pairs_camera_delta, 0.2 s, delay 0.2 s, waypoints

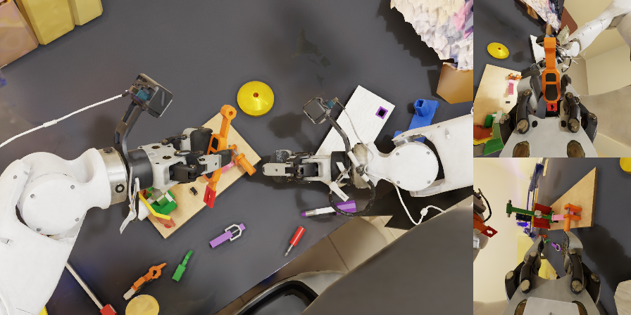R 61 19 935, -95 1 31, 30 -12 94, 36. L -30 -9 766, 86 -22 46, 51 36 -78, 37. Camera 1001, 0 -27 -96

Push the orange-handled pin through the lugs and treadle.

R: position x=+3 y=+3 z=+32 rotation rx=-1.0 ry=+3.9 rz=+4.0 grip=+1 | L: position x=+8 y=-4 z=+31 rotation rx=-1.1 ry=-13.8 rz=+16.1 grip=-37
